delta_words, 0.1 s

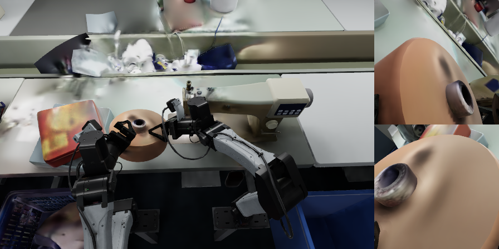R -99 653 425, -92 35 19, 37 59 72, 98. L -223 597 364, -2 44 90, 66 -67 34, 98. Camera 881, 1 83 56, 100 -1 0

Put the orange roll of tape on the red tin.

R left 49 up 49 near 3 tipaway 5 ccw 10 tipleft 6 L left 11 up 11 away 12 tipaway 2 cw 4 tipright 1
